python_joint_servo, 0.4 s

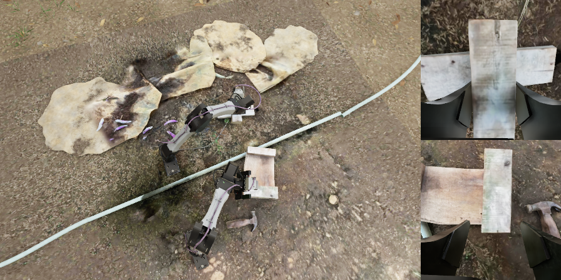R joints 45 102 79 -41 52 55, 360 -71 308, 75 -36 -55, -41 -91 4, 87. L joints 11 137 109 -39 -30 -55, 510 432 187, 24 56 -80, 94 -32 5, 60. Camera 121 -145 1512, 11 31 -94, 94 -34 0
right.servo_j([0.794, 1.779, 1.377, -0.711, 0.915, 0.963])
right.gripper.move(0.087)
left.servo_j([0.198, 2.397, 1.904, -0.674, -0.520, -0.954])
left.gripper.move(0.060)

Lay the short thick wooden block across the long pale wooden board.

right.servo_j([0.795, 1.785, 1.381, -0.727, 0.920, 0.967])
left.servo_j([0.200, 2.384, 1.928, -0.671, -0.578, -0.952])
left.gripper.move(0.019)
